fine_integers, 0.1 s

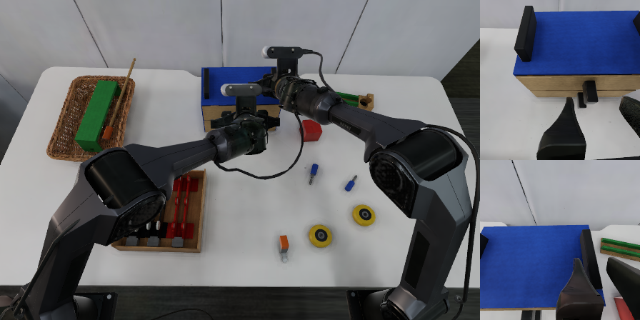R 540 -118 170, 76 3 -65, 3 -100 -1, 37. L 450 -28 131, 71 2 -71, 4 -100 1, 62. Camera 0 10 733, 47 -4 -88, -2 -100 3
54019,-11758,16956,-28311,-359,-13120,3729,45001,-2797,13073,-28966,-600,-12032,6181

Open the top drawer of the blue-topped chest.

54017,-11742,16958,-28310,-356,-13120,3612,45032,-2795,13088,-28964,-607,-12040,6062
